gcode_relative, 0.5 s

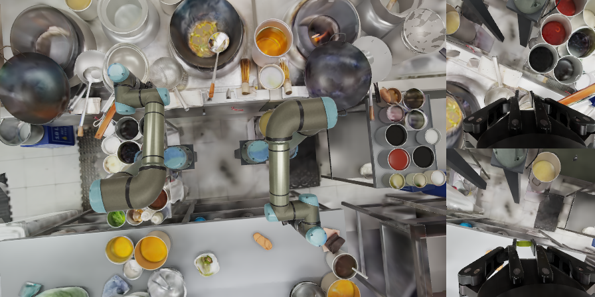R -357 -370 242, 0 0 -100, 23 -97 0, 36. L 363 370 242, 4 0 -100, -43 90 -1, 28. Camera -14 -1 1349, 4 -3 -100, -8 -100 3

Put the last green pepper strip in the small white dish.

T1 G91 G1 X-109.0 Y150.4 Z-3.8 A0.0 B0.2 C-12.0 S36.9
T2 G91 G1 X95.9 Y-130.8 Z-1.4 A0.5 B-1.8 C-11.8 S27.3
